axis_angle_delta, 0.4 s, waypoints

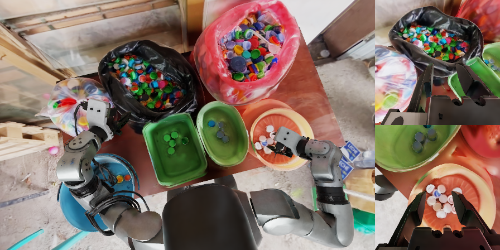R 124 -305 99, 34 32 -88, 71 -70 2, 47. L 338 175 206, 61 -47 -64, -53 -84 10, 40. Camera 160 7 724, 16 -4 -99, -25 -97 0

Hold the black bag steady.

right position: -1.4 -1.1 -4.6; rotation: -0.61 0.66 0.44 16.5; gripper: 4.6
left position: 4.5 -8.1 -6.7; rotation: 0.45 0.64 0.62 16.1
